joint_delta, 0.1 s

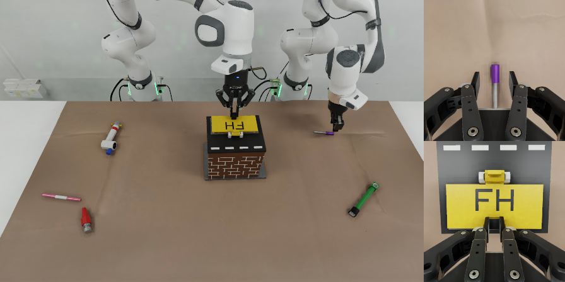R joints 40 4 9 -110 -17 125 57, 442 44 226, 31 1 -95, 3 -100 0, 18. L joints -7 -24 11 -162 28 139 -97, 356 492 59, 2 25 -97, 99 -12 -1, 44. Camera 1058 -40 876, -60 1 -80, 0 100 1

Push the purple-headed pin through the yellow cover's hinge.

R500502500505500496500482 L500500500500500500500501
